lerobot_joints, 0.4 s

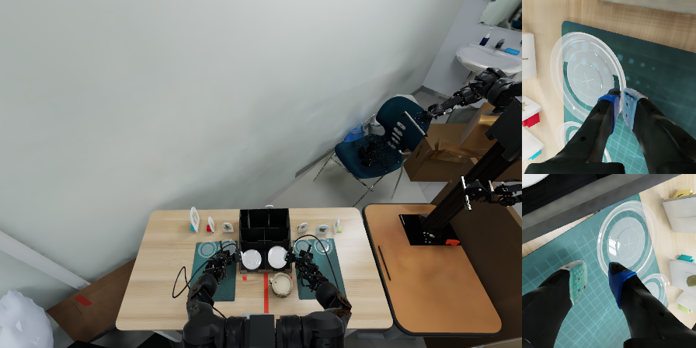R joints 30 25 -53 47 -10 10 -17, 395 -185 36, 64 4 -77, 73 -36 59, 17. L joints -40 -16 56 23 21 -17 0, 412 181 18, 56 -11 -82, -83 -16 -54, 2. Camera -96 -10 1241, 65 1 -76, -1 -100 -2
{"right_j1.pos": 29.6, "right_j2.pos": 24.5, "right_j3.pos": -52.6, "right_j4.pos": 46.7, "right_j5.pos": -9.9, "right_j6.pos": 9.8, "right_j7.pos": -16.8, "right_grip.pos": 18, "left_j1.pos": -39.8, "left_j2.pos": -15.9, "left_j3.pos": 56.5, "left_j4.pos": 22.5, "left_j5.pos": 21.2, "left_j6.pos": -17.3, "left_j7.pos": -0.2, "left_grip.pos": 2}

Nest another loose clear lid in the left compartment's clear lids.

{"right_j1.pos": 29.6, "right_j2.pos": 24.5, "right_j3.pos": -52.6, "right_j4.pos": 46.7, "right_j5.pos": -9.9, "right_j6.pos": 9.8, "right_j7.pos": -16.8, "right_grip.pos": 18, "left_j1.pos": -35.0, "left_j2.pos": -25.5, "left_j3.pos": 53.2, "left_j4.pos": 44.5, "left_j5.pos": 17.4, "left_j6.pos": -24.5, "left_j7.pos": 11.3, "left_grip.pos": 0}
